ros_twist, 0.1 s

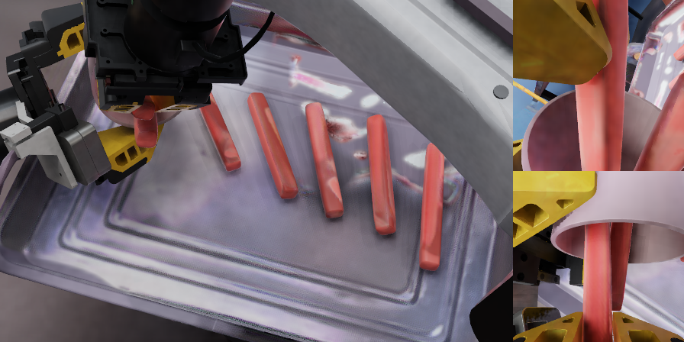R 307 123 404, 7 39 -92, 22 -91 -36, 16. L 354 144 363, 43 -90 -1, -48 -22 -85, 84. Camera -2 0 845, 48 7 -87, 3 -100 -6

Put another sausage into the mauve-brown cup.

right_twist: {linear: {x: 0.018, y: 0.010, z: -0.010}, angular: {x: 0.05, y: -0.06, z: -0.01}}
right_gripper: {position: 0.013}
left_twist: {linear: {x: 0.000, y: 0.000, z: 0.000}, angular: {x: 0.00, y: 0.00, z: 0.00}}
left_gripper: {position: 0.073}
